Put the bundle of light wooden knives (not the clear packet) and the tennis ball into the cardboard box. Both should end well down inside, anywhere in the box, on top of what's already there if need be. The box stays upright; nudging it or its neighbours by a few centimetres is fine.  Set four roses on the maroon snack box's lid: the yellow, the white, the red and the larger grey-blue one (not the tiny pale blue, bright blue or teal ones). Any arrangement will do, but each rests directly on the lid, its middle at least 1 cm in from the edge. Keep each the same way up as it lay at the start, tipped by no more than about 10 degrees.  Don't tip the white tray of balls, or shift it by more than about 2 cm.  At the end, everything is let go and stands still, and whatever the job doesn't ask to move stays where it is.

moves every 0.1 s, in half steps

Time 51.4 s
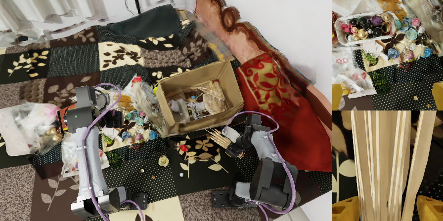C558 R579732339476596516562503578056 L438670346500588548600499502093

R504514500
R504514500
R504514498
R502514499
R502514499
R504514498
R502514499
R502514499
R504514498
R481492471505478507490
R461470442509456516490
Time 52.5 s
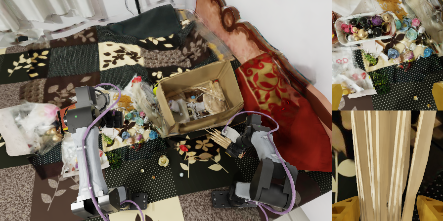C558 R579731338475595517559501581056 L438670346500588548600499502093

R445420434526434522490
R434382430537422526490
R425358449539420521490
R415344472540422514490
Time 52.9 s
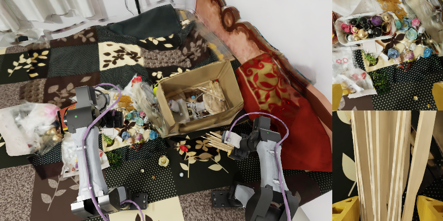C558 R572712333463589526530485594056 L438670346500588548600499502093

R417358515532438500490
R423380545521454489490
R427394591522468485490
R436406628524478484490
